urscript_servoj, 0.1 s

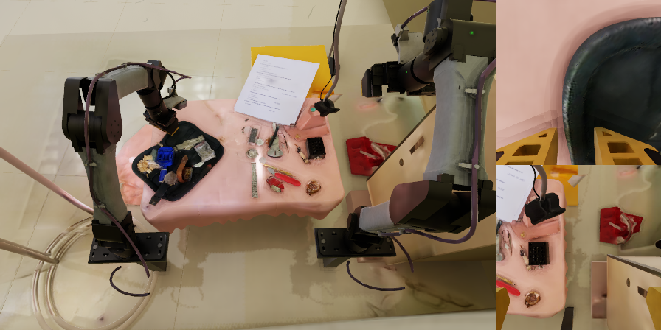R joints -12 78 99 -84 -5 -12, 276 -354 319, 46 0 -89, 1 -100 1, 93. L joints -8 125 90 -59 6 24, 387 242 19, -7 -9 -99, -52 -84 11, 20. Camera -187 -27 835, 47 1 -88, -2 -100 -2
servoj([-0.2067, 1.3593, 1.7231, -1.4652, -0.0919, -0.2025]) # right
rq_move(0) # right
servoj([-0.1359, 2.1790, 1.5741, -1.0223, 0.0995, 0.4245]) # left
rq_move(199) # left

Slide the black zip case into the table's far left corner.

servoj([-0.1228, 2.1904, 1.5867, -1.0330, 0.1139, 0.4368]) # left
rq_move(203) # left
